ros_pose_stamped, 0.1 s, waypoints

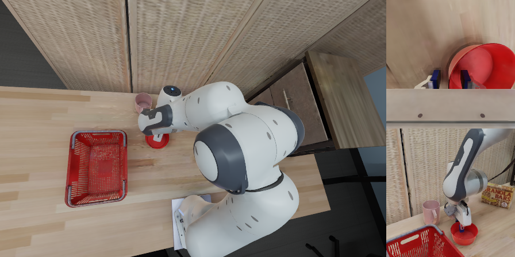R 408 149 21, -22 6 -97, -94 26 23, 35. Camera 150 251 868, 28 -31 -91, -9 -95 30
pose: {position: {x: 0.4077, y: 0.1492, z: 0.0215}, orientation: {x: 0.603, y: -0.789, z: -0.092, w: 0.071}}
gripper: {position: 0.0352}

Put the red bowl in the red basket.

pose: {position: {x: 0.4079, y: 0.1492, z: 0.0198}, orientation: {x: 0.603, y: -0.789, z: -0.092, w: 0.070}}
gripper: {position: 0.0356}
